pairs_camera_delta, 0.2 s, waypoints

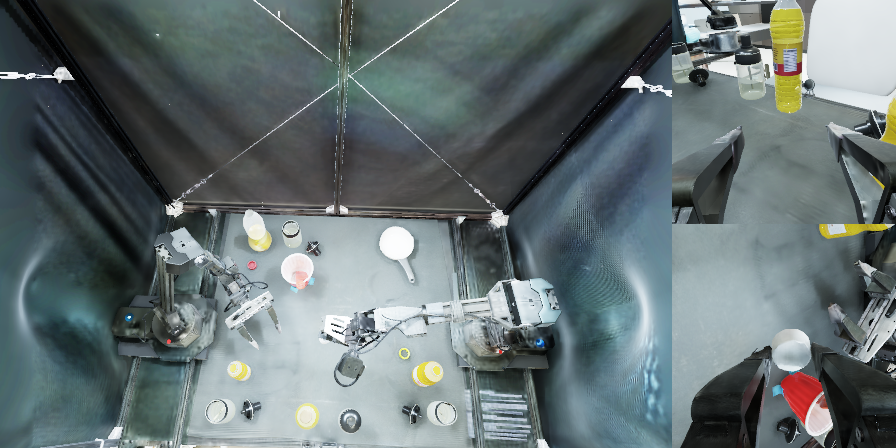R -26 303 1032, -59 40 70, -80 -41 -44, 29. L -196 330 1105, 58 74 -34, -81 52 -26, 66. Camera 1250, 2 -44 -90

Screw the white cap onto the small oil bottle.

R: position x=-2 y=+6 z=-15 rotation rx=-0.2 ry=+10.5 rz=-4.6 grip=-29 | L: position x=-29 y=+9 z=+3 rotation rx=-0.7 ry=+4.3 rz=+10.0 grip=+2
